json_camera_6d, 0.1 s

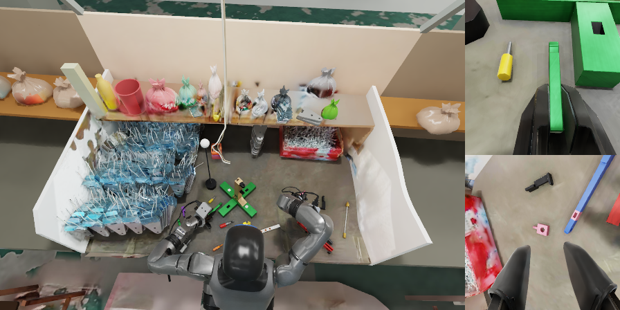R 304 202 1027, 58 14 80, -36 93 10, 29. L -92 268 1154, 58 -23 78, 73 57 -38, 10. Camera 1120, 1 -56 -83
{"right": {"position": [0.304, 0.202, 1.027], "rotation": [0.725, 0.351, -0.593, -0.364, 0.926, 0.103], "gripper": 0.029}, "left": {"position": [-0.092, 0.268, 1.154], "rotation": [0.360, -0.787, -0.500, 0.727, 0.573, -0.378], "gripper": 0.010}}

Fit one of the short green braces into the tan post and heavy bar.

{"right": {"position": [0.274, 0.203, 1.020], "rotation": [0.722, 0.440, -0.534, -0.474, 0.877, 0.081], "gripper": 0.030}, "left": {"position": [-0.084, 0.248, 1.119], "rotation": [0.288, -0.789, -0.543, 0.732, 0.547, -0.407], "gripper": 0.000}}
